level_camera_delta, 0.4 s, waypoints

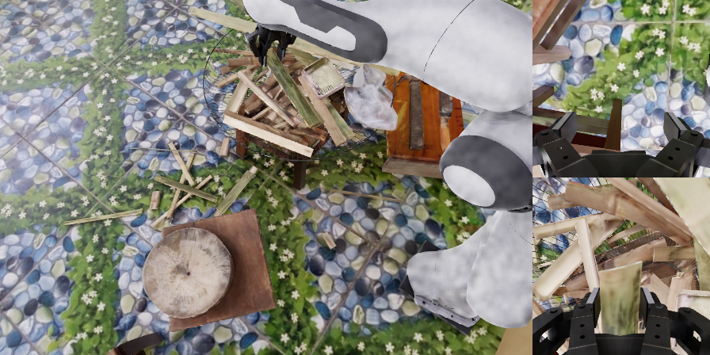R 2 600 568, -5 100 -3, 89 6 46, 37. L -127 670 -169, 1 100 -3, 79 -2 -61, 85. Camera 987, -2 92 38, 100 2 0

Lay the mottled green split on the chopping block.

R426500368502482497463
